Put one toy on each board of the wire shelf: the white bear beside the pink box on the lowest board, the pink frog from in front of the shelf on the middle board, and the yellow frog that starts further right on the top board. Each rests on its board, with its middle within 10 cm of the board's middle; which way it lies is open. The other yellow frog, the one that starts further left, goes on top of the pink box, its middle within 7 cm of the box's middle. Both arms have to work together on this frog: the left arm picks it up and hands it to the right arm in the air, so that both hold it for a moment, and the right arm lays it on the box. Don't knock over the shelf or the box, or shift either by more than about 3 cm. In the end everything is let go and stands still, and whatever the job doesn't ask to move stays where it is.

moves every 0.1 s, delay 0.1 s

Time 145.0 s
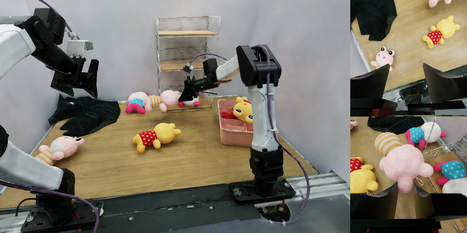C529 R503597469411538525526499596032 L424560398512571569598501482082

R501501502
R501501502
R501501502
R501501502
R501501502
R501501502
R500501502
R499503501
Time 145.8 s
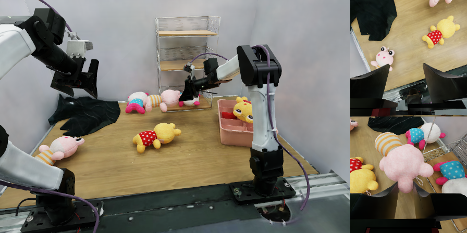C529 R503596470410537525526499597032 L424560398512571569598501482082

R499505500
R499506499
R499507499
R499507500
R501500498499502499490
R503494497499504499490
R510476491500510499490
R517459485501515499490
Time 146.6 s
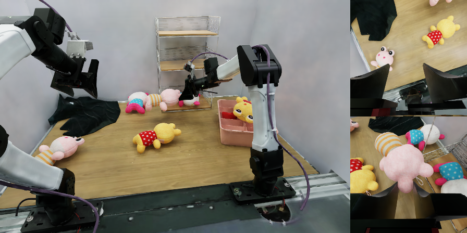C529 R504595470410536525527499596032 L424560398512571569598501482082

R526440479503522499490
R531428478505525500490
R537430480505528502490
R541440483502530503490
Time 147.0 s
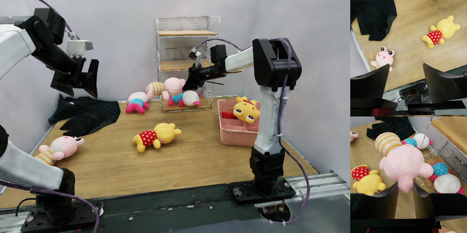C529 R510571463415532543542491590032 L424560398512571569598501482082

R546452492499531504490
R549458500497531505490
R544472516496529506490
R537479530497526507490
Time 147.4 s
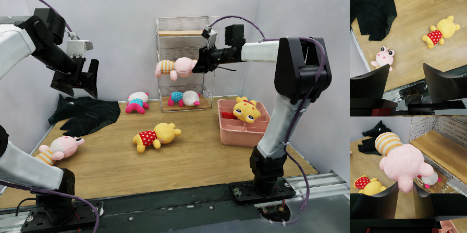C529 R523554460427526563563490577032 L424560398512571569598501482082

R526485532499521506490
R517491541501518506490
R511498549502518506490
R508500555503517507490
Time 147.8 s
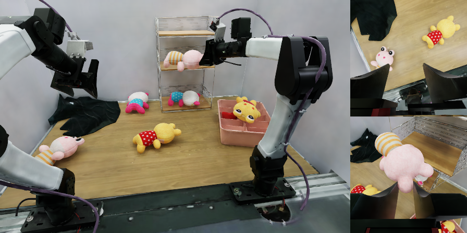C529 R528550468435524572574494568032 L424560398512571569598501482082

R506499558504516506490
R503495558506513506490
R501490553507511505490
R498489551507509504490
